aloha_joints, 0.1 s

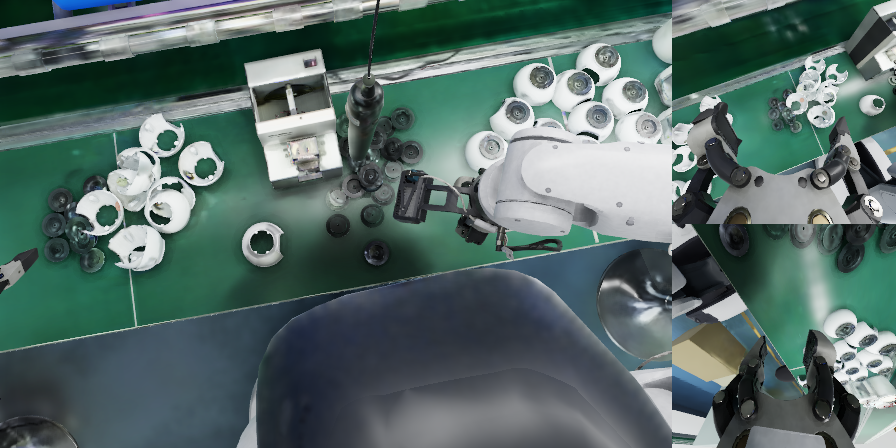R joints -134 34 139 -132 6 1 67, 292 -192 121, 6 7 -100, 93 -38 3, 52. L joints 102 -52 -145 -121 12 -32 -79, 355 449 229, 76 -29 -59, -38 -93 -3, 121. Camera 191 24 902, 15 -3 -99, -18 -98 0
[1.786, -0.915, -2.525, -2.108, 0.215, -0.558, -1.374, 1.00, -2.347, 0.597, 2.421, -2.296, 0.110, 0.022, 1.168, 0.43]

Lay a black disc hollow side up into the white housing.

[1.786, -0.915, -2.525, -2.108, 0.215, -0.558, -1.374, 1.00, -2.426, 0.801, 2.469, -2.227, 0.175, 0.041, 1.171, 0.43]
